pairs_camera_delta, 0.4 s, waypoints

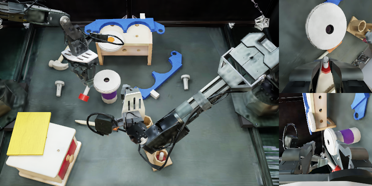R -43 2 843, -32 -57 76, -2 81 59, 39. L -166 -31 882, 25 79 56, 68 27 -68, 12. Camera 857, 2 -55 -84

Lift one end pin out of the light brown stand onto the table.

R: position x=-25 y=+4 z=+18 rotation rx=+16.9 ry=+4.2 rz=+4.2 grip=+1 | L: position x=-52 y=+5 z=+51 rotation rx=-7.7 ry=-26.9 rz=-6.6 grip=-12
